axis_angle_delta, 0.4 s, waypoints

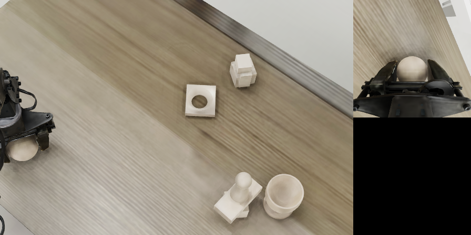R 200 215 26, -2 0 -100, -84 54 1, 42. Camera 83 -136 750, 34 26 -90, 61 -79 0

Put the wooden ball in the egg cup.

position: 6.1 -12.7 6.9; rotation: 0.03 -0.03 -1.00 21.2; gripper: 3.1
